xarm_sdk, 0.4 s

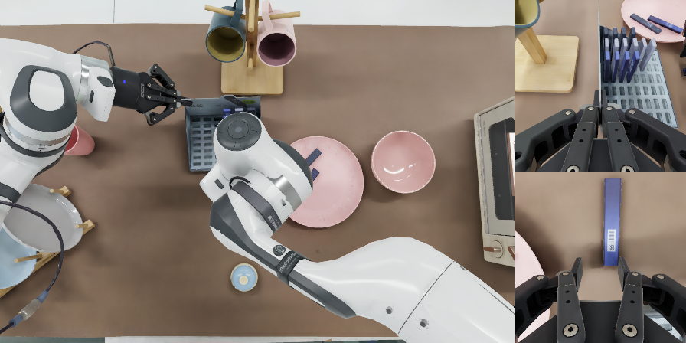R 485 21 26, -23 -2 -97, 6 100 -4, 45. L 681 155 130, 1 -77 -63, -100 -1 0, 3. Camera 439 -1 854, 12 0 -99, -1 -100 0
right.set_servo_cartesian([484.8, 21.0, 25.7, -177.9, -13.0, 176.3])
right.set_gripper_position(432)
left.set_servo_cartesian([681.4, 154.9, 129.5, -179.9, -50.6, -89.5])
left.set_gripper_position(31)

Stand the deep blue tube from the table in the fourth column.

right.set_servo_cartesian([484.6, 32.2, 13.7, -180.1, -15.2, 175.8])
right.set_gripper_position(427)
left.set_servo_cartesian([681.8, 159.7, 126.9, -180.8, -50.0, -89.1])
left.set_gripper_position(1)
